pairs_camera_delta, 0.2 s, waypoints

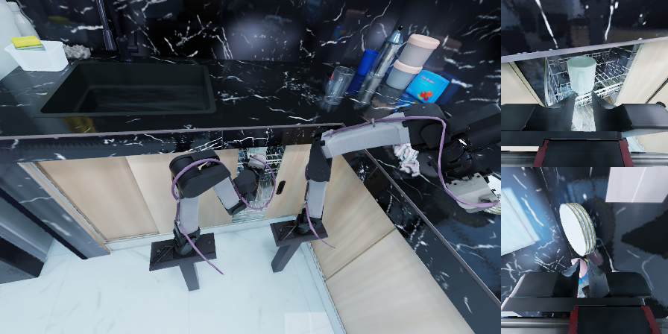R 557 19 548, 75 54 40, -65 46 61, 15. L 23 -27 866, 19 -80 57, 98 21 -3, 33. Camera 416, 11 -68 -72

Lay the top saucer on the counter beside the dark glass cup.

R: position x=+2 y=+3 z=+2 rotation rx=-0.1 ry=-0.1 rz=-0.4 | L: position x=+0 y=+0 z=+0 rotation rx=+0.0 ry=-0.1 rz=-0.1 grip=+1
